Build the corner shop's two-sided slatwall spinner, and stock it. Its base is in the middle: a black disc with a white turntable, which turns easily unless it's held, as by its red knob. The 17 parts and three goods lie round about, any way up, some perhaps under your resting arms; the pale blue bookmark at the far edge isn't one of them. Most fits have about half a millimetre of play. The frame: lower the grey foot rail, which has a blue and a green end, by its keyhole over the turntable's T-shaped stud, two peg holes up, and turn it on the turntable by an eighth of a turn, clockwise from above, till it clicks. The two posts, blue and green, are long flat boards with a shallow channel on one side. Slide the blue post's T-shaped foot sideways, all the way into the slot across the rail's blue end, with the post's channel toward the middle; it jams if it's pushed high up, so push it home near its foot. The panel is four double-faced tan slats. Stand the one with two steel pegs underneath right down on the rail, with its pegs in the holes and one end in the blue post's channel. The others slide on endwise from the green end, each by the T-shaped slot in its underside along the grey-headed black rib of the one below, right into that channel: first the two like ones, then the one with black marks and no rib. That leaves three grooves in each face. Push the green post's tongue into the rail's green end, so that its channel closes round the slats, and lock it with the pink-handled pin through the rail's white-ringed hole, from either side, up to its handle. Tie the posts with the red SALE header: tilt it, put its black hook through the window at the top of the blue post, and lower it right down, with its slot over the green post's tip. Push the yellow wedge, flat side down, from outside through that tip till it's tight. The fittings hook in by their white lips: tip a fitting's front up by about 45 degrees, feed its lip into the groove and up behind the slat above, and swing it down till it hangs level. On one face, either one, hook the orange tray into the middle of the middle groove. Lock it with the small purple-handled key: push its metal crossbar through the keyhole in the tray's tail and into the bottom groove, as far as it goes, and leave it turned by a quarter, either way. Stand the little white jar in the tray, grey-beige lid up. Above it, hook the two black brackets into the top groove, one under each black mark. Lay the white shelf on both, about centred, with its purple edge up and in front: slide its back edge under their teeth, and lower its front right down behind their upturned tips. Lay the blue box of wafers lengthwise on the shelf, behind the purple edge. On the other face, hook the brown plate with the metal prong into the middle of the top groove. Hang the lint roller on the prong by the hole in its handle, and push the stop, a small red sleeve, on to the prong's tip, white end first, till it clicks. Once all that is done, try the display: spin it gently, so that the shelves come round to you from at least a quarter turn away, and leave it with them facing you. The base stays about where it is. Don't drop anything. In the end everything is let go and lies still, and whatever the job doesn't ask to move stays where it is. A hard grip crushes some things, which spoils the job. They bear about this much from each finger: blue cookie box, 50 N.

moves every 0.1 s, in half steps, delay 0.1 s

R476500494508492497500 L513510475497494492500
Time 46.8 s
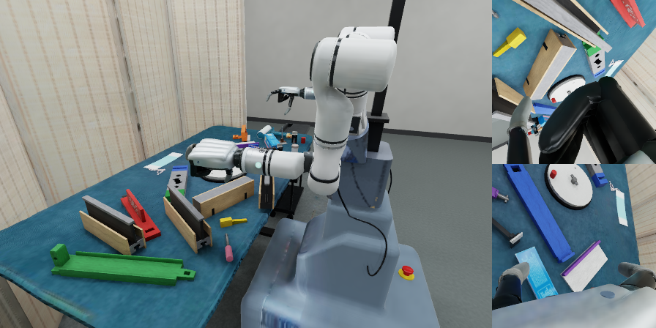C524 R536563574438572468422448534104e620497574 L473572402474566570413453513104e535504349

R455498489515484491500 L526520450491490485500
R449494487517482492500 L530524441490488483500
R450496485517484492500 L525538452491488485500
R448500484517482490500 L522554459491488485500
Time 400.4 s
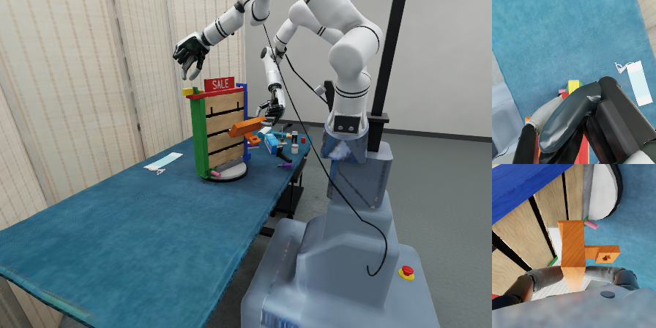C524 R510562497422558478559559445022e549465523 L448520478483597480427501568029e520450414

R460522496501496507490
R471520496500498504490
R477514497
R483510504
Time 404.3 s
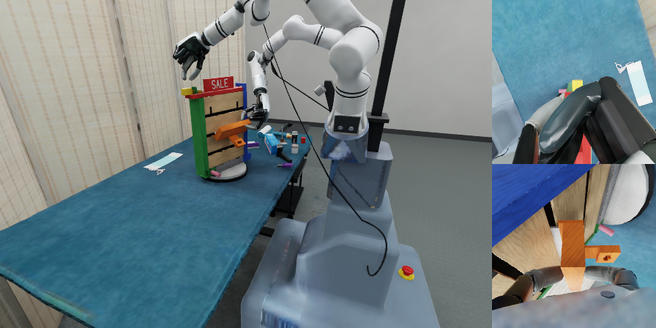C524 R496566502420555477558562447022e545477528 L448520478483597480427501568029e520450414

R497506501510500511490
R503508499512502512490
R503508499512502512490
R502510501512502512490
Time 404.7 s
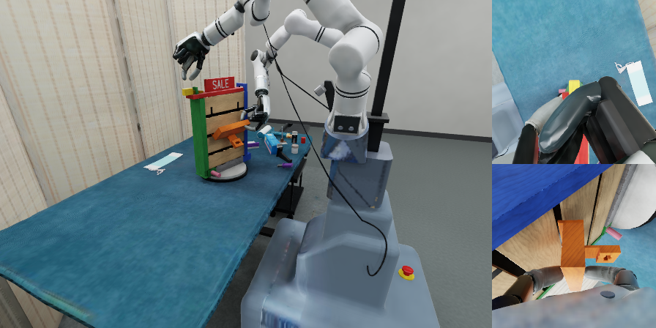C524 R495566502415550480553570452022e546472525 L448520478483597480427501568029e520450414

R502510501512500514490
R503510499512502514490
R502506501508502508490
hold
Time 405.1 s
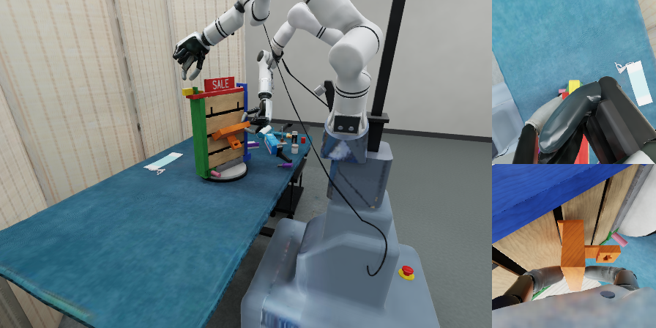C524 R496568502411543484545578457022e548468522 L448520478483597480427501568029e520450414

hold
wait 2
R500506500508502508490
R501512498513502516490
R503514497516502518490
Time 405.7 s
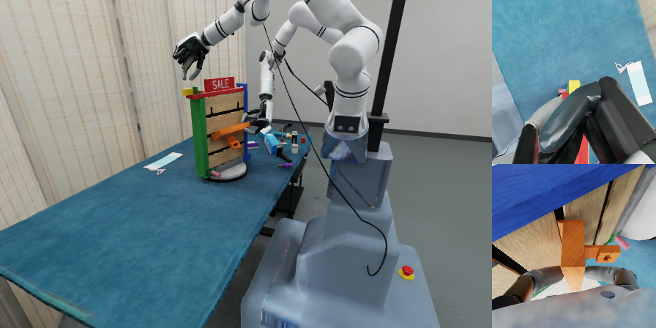C524 R496569502409539486541582461022e549466521 L448520478483597480427501568029e520450414

R502516501516504518490
R503516499516504518490
R504516500516504518490
R503516499516502518490
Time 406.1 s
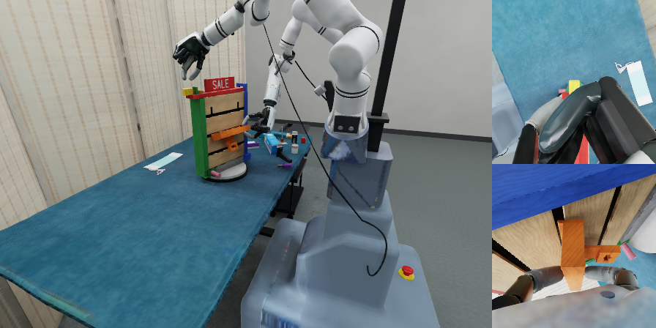C524 R496572502404526490528592472022e550463520 L448520478483597480427501568029e520450414

R504518502514504517490
R504518502514506517490
R504518502513506514490
R502518501512506514490
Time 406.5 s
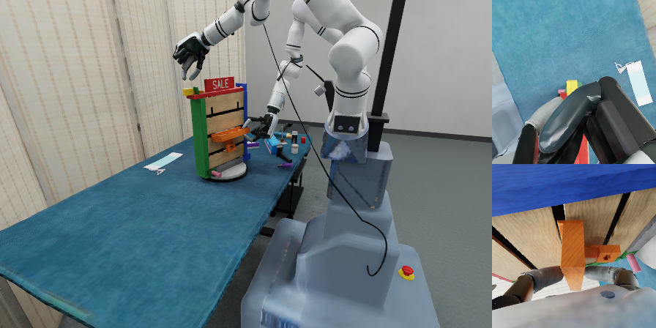C524 R496575502401513492514598484022e549465521 L448520478483597480427501568029e520450414

R501516503513504514490
R501514503512504512490
R500512500510502511490
R499514502509500510490
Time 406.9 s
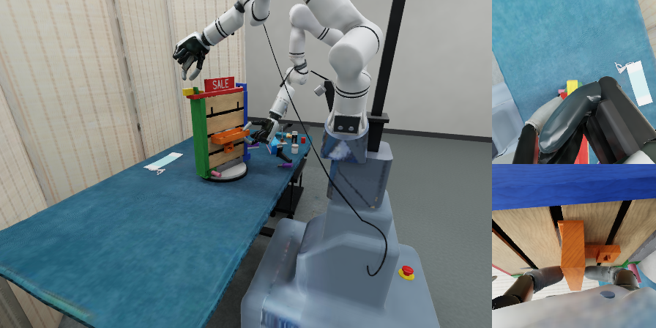C524 R496577502400503495503600493022e545471508 L448520478483597480427501568029e520450414

R501516503509500510490
R502510501506502507490
R502504501
hold
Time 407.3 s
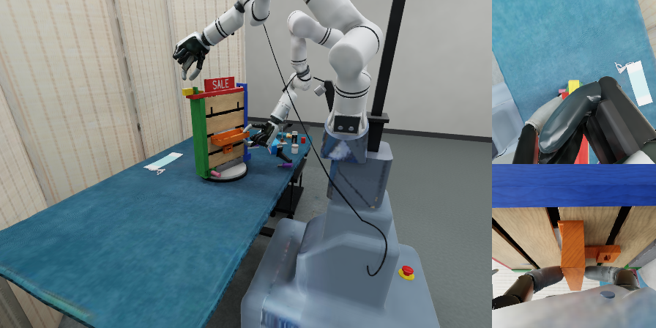C524 R495579502400497495497600498022e544477501 L448520478483597480427501568029e520450414

hold
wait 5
R502502501500500500524
R500500500500500500524
R500500500500500500516
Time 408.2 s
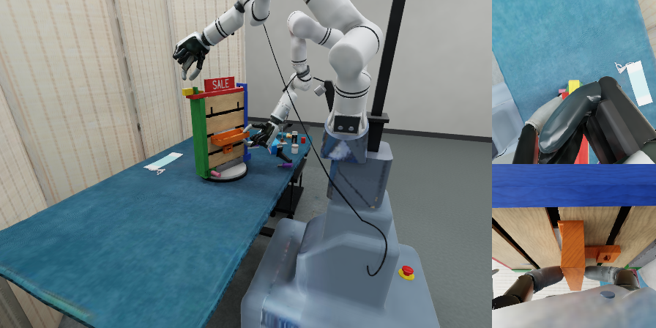C524 R496579502400497495497600498027e544477501 L448520478483597480427501568029e520450414

R498498499499500502506
R497498497
R499500497
hold
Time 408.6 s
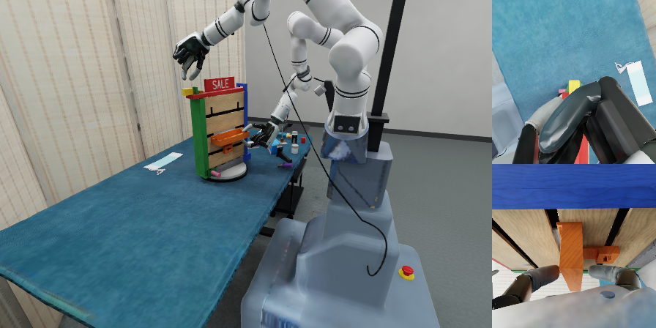C524 R496580502400497496497600498034e544478501 L448520478483597480427501568029e521449413

hold
R518498499 L529494497500508500500
R537500501 L560488493497516501500
R546504505 L571482496495520502500
R527502503 L543488501497512503500
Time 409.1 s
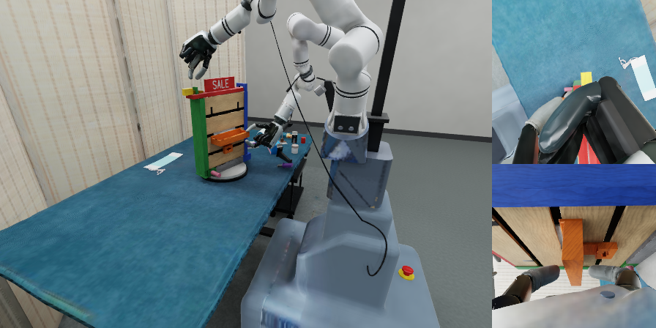C524 R500579502400496495496600498034e543479500 L456519477482596480432502573029e523447410

R522500516 L543496501497512501500
R525496528 L560502497494518498500
R533500534 L573502503495522496500
R520500519 L544500504499512497500
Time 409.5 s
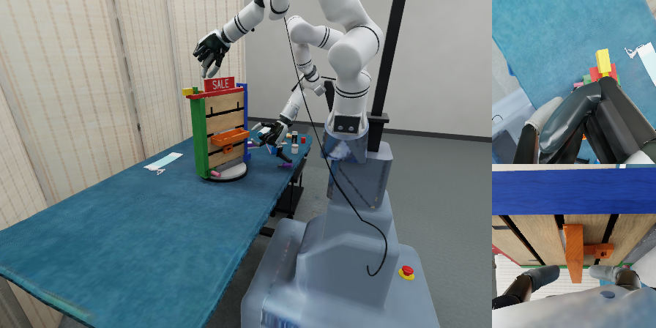C524 R506579505400496495496600498034e542481502 L467518477480596479441505580029e527444405

R508492536497506501500 L543508506499514497506
R501484557495510502500 L559518506498518495506
R500480576495512502500 L570522509496522494500
R500486546497506501500 L540512504497514497500
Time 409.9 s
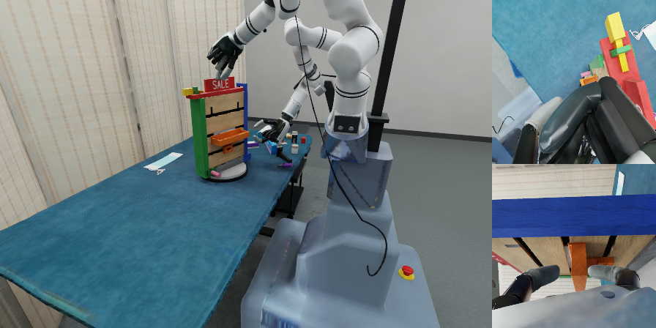C524 R508577514400496499496600496034e542482509 L478521478480596480451508587031e530443401

R496484544497510503500 L539516506498514495505
R493478556494514504500 L553528510499518491505
R491474572493516506500 L564536512498522490505
R493484543497510503500 L536520507498512495500
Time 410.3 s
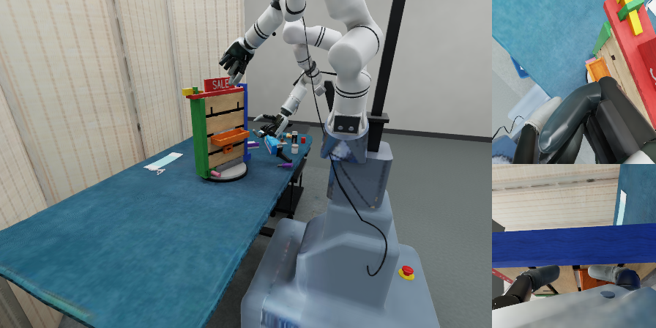C524 R507574525400494507493599492034e542479518 L488526480482597481462512592032e531443399

R491484542497512503500 L534524508501512494505
R487478555493516506500 L547538512499516491505
R486472572493520506500 L559548515498522490505
R493484543494512504500 L535528509499514493500
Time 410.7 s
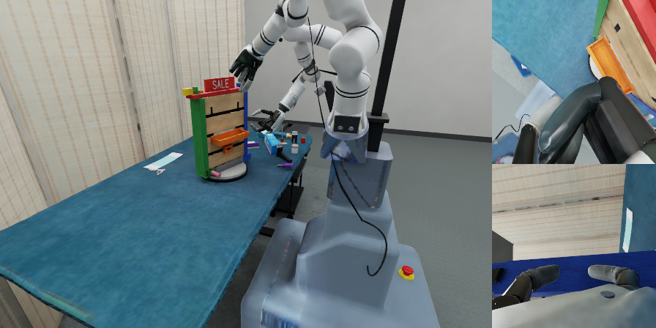C524 R505570535402492518490599489034e544477525 L497532482486597482472513595034e529444399

R490486539494512504500e513488530 L531530509499512493505
R486484553491518505500 L541542516499516491505
R482478566492522508500 L554554517498522488500
R492488538495512502500 L533532510499512493500
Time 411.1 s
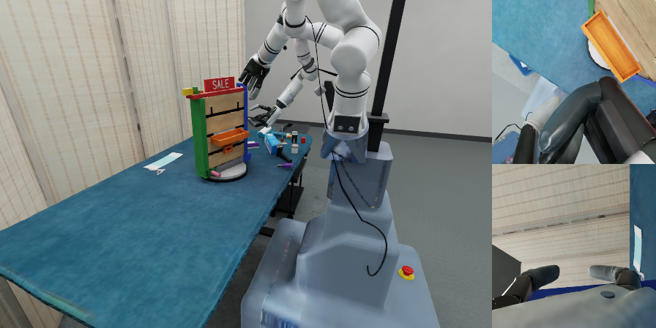C524 R502566545405490530485598485034e547474531 L505539485490598483484515598036e524447401

R491492535495512502500 L528534510501512494505
R487494546491518505500 L536546518502516490505
R483492556491522507500 L549558517499518487505
R489494535496514505500 L530532511499510493500
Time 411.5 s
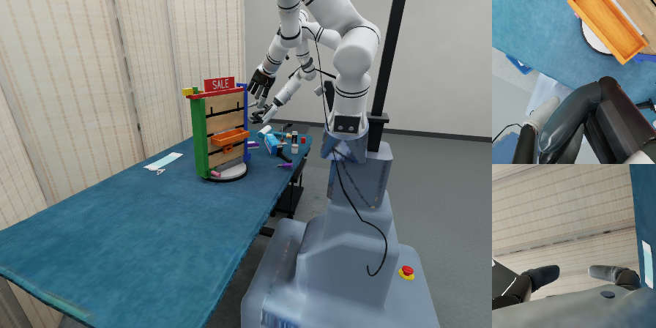C524 R500565554410489541480596481034e549473534 L512547488494599485495515599037e516453404

R491498531496514505500 L525534513501510494505
R489504541491518505500 L533546521501514492505
R486508548491522505500 L543558521501516487500
R492506529495514502500 L525534513501510492500
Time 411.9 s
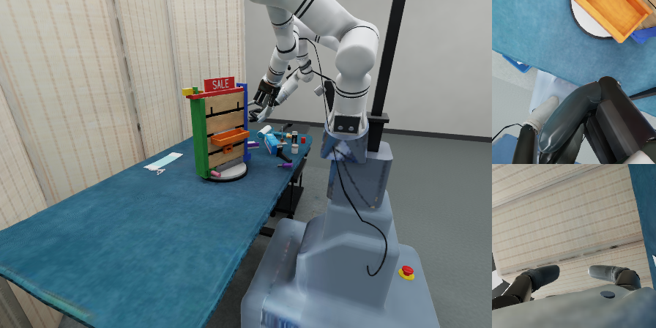C524 R497564562416489553474594479034e549474537 L519556491498599485505515599039e509462407

R492514523494512504500 L523536512501510492500
R490522533491518505500 L530548522504514491500
R489528541489522506500 L542560523501516487500
R492516523494514504500 L527536514501508492500
